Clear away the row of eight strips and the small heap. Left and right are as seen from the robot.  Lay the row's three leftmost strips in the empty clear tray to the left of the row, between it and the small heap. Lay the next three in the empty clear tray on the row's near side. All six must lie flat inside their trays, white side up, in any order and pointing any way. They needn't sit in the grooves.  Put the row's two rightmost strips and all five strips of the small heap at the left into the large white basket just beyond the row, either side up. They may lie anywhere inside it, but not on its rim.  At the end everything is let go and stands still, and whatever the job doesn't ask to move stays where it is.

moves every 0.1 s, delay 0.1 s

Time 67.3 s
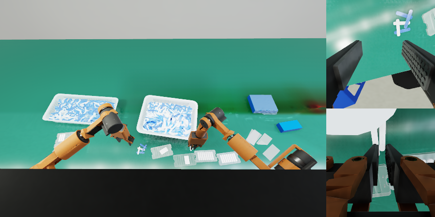C558 R547727328500600500600500496009e603642277 L452701325500600500596500471054e399642275 E500558

R496456510
R492456519
R493475519
R493494515
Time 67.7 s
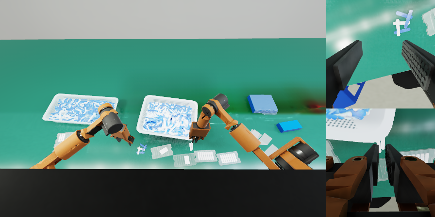C558 R545712334500600501600500495009e603639282 L452701325500600500596500471054e399642275 E500558

R494499512
R494498513
R494499513
R494499513
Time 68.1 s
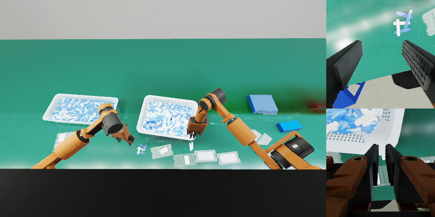C558 R543711340500600500600500495009e599637287 L452701325500600500596500471054e399642275 E500558

R494499513
R494499513e487495507
R494499512e487495507
R494500512
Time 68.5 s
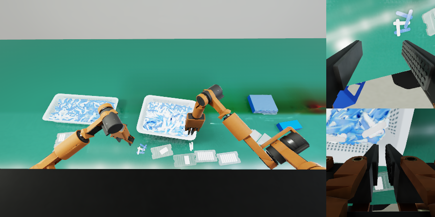C558 R541711344500600500600500495009e595635290 L452701325500600500596500471054e399642275 E500558

R494501513
R494501513
R495500511
R495500510
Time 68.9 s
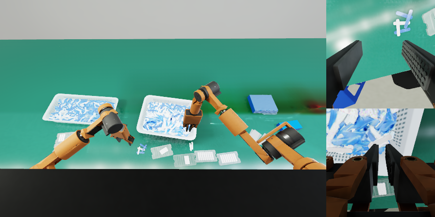C558 R539712349500600500600500495009e592633293 L452701325500600500596500471054e399642275 E500558

R495500509
R496500508
R497500507
R498502504
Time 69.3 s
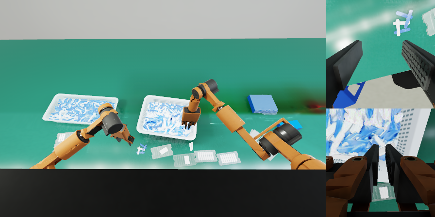C558 R537712353500600500600500495009e589631296 L452701325500600500596500471054e399642275 E500558

R499505502
R499505501
R499505501
R499504501
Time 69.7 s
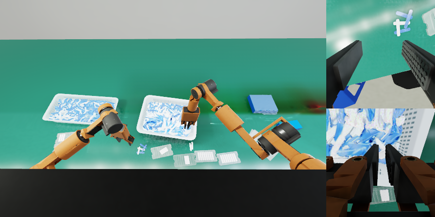C558 R537714354500600501600500495009e588630296 L452701325500600500596500471054e399642275 E500558

R500504500
R500504500
R499504501
R499504501
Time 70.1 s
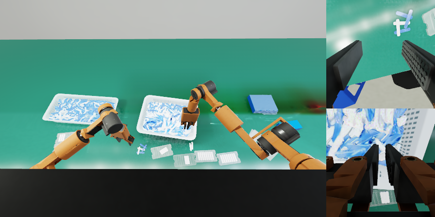C558 R536716354500600500600500495009e588630296 L452701325500600500596500471054e399642275 E500558

R499504501
R499504501
R500504501
R500504501
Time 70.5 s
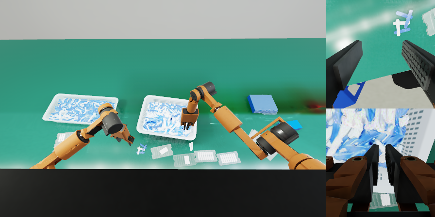C558 R536718354500600500600500495009e587630296 L452701325500600500596500471054e399642275 E500558

R499503500
R499501500
hold
hold
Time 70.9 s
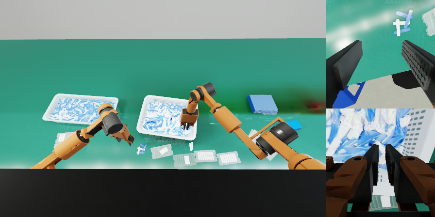C558 R536719355500600500600500495009e587630296 L452701325500600500596500471054e399642275 E500558

hold
R500486500499499500500
R500473499
R502481495500500500509
R505493489500500500509
R505497487500499499506
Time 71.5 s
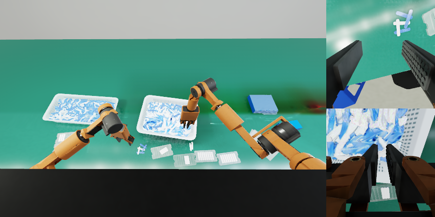C558 R536711353500600500600500497014e588630296 L452701325500600500596500471054e399642275 E500558

R505497487
R505497487
R505497488
R503498492
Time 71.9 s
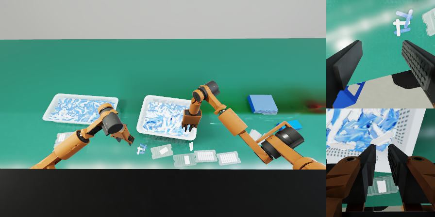C558 R538710347500600500600500497017e592633293 L452701325500600500596500471054e399642275 E500558

R503500491500500500510
R505501488500500500510
R505501487500500500507
R505501487
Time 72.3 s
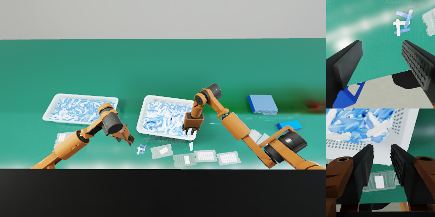C558 R540710343500600500600500498025e595635290 L452701325500600500596500471054e399642275 E500558

R505501487
R505501487
R505501487500499500500
R503501491
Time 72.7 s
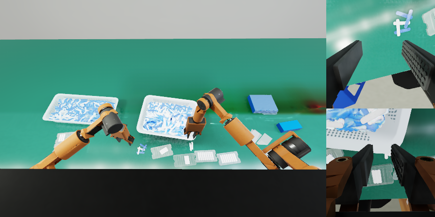C558 R542711337500600500600500498025e598638286 L452701325500600500596500471054e399642275 E500558

R503503492499500500509
R504505490499500500509
R505506488500500500506
R505506488
